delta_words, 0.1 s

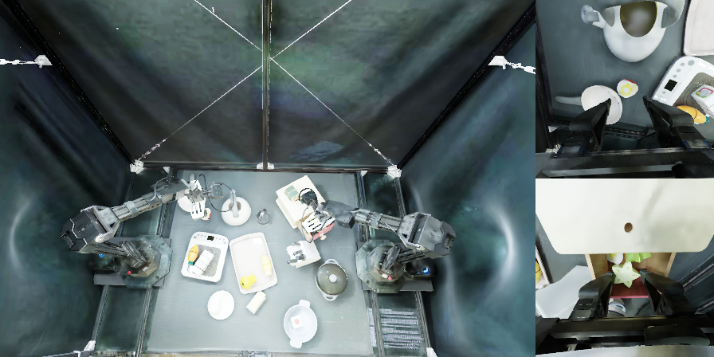R 212 1166 350, -2 100 2, 86 1 51, 44. L -255 1147 426, 13 99 3, 24 0 -97, 60. Camera 1237, 1 90 44, 100 -1 0

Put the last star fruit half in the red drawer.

R left 2 up 2 away 4 tipaway 1 close 44 L left 3 down 5 tipnear 1 cw 11 open 1
